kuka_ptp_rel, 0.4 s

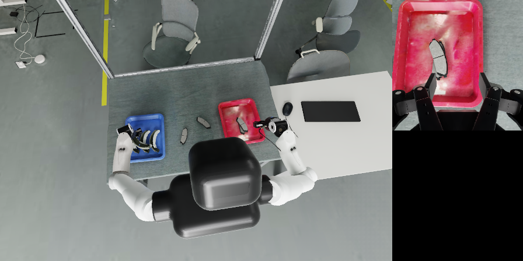R joints -6 -38 6 -109 45 14 75, 394 -354 183, 48 8 -87, 8 -100 -4, 62. L joints -31 29 -24 -63 -45 23 -74, 427 407 73, 16 7 -98, -36 93 0, 55. Camera -34 47 1260, 36 -2 -93, -11 -99 -2

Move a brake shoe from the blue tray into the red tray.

R: PTP_REL {A1 6.52, A2 2.65, A3 -1.41, A4 -4.93, A5 -2.94, A6 -5.85, A7 -11.10}
R: GRIP(62.3)
L: PTP_REL {A1 -0.19, A2 -0.95, A3 -0.11, A4 2.47, A5 0.01, A6 -1.06, A7 1.74}
L: GRIP(54.1)
